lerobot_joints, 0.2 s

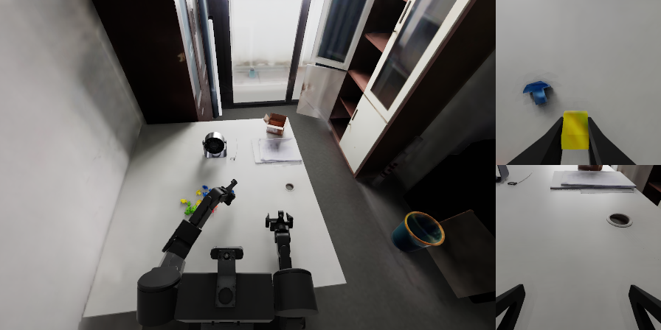R joints 5 5 -1 -106 -5 1 32, 437 -235 61, 93 0 -36, 1 -100 2, 99. L joints 38 -10 -34 74 31 -13 -67, 551 23 69, 41 -40 -82, -69 -72 1, 22. Camera -98 -53 1158, 63 -1 -77, -1 -100 1
{"right_j1.pos": 5.0, "right_j2.pos": 5.5, "right_j3.pos": -1.5, "right_j4.pos": -105.7, "right_j5.pos": -4.6, "right_j6.pos": 0.9, "right_j7.pos": 31.8, "right_grip.pos": 99, "left_j1.pos": 38.2, "left_j2.pos": -9.7, "left_j3.pos": -34.4, "left_j4.pos": 74.3, "left_j5.pos": 31.0, "left_j6.pos": -12.8, "left_j7.pos": -67.3, "left_grip.pos": 22}

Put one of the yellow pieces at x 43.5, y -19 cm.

{"right_j1.pos": 5.0, "right_j2.pos": 5.5, "right_j3.pos": -1.5, "right_j4.pos": -105.7, "right_j5.pos": -4.6, "right_j6.pos": 0.9, "right_j7.pos": 31.8, "right_grip.pos": 99, "left_j1.pos": 40.4, "left_j2.pos": -5.0, "left_j3.pos": -36.2, "left_j4.pos": 69.8, "left_j5.pos": 28.5, "left_j6.pos": -10.7, "left_j7.pos": -65.8, "left_grip.pos": 17}
